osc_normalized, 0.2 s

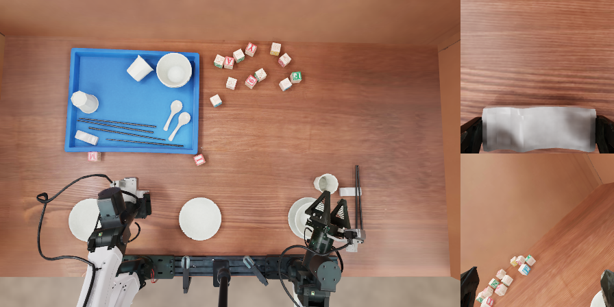R 234 -309 201, 94 -33 1, -25 -73 -63, 91. L 224 280 23, 38 2 -93, 4 -100 0, 74. Camera 296 -4 940, 8 -3 -100, 2 -100 3

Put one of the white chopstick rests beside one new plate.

[0.000, 0.000, 0.000, 0.000, 0.000, 0.000, -1.00, -0.002, 0.001, -0.058, 0.000, 0.000, 0.000, 0.28]
